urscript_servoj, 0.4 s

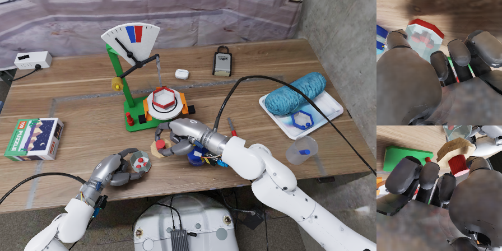R joints -66 -39 -23 -135 -25 -15 26, 396 45 170, -8 69 -72, -99 -12 -1, 25, tips -43 -147 235, -42 -182 236, -14 -136 142, 7 -136 145, 23 -142 130. L joints 85 50 15 -111 14 -6 11, 400 134 28, 16 -73 -66, 97 22 0, 59, tips -43 130 233, -43 205 234, -12 139 144, 10 141 147, 28 145 133. Camera 98 -4 788, 50 -7 -86, -13 -99 0
servoj([-1.1544, -0.6867, -0.3935, -2.3583, -0.4323, -0.2536, 0.4574]) # right
rq_move(188) # right
set_thumb([-0.043, -0.147, 0.235]) # right
set_index([-0.042, -0.182, 0.236]) # right
set_middle([-0.014, -0.136, 0.142]) # right
set_ring([0.007, -0.136, 0.145]) # right
set_little([0.023, -0.142, 0.130]) # right
servoj([1.4821, 0.8745, 0.2602, -1.9438, 0.2485, -0.1042, 0.1950]) # left
rq_move(96) # left
set_thumb([-0.043, 0.130, 0.233]) # left
set_index([-0.043, 0.205, 0.234]) # left
set_middle([-0.012, 0.139, 0.144]) # left
set_ring([0.010, 0.141, 0.147]) # left
set_little([0.028, 0.145, 0.133]) # left

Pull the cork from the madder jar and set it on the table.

servoj([-1.3388, -0.7419, -0.1769, -2.4614, -0.3612, -0.2764, 0.4255]) # right
rq_move(255) # right
rq_move(212) # left
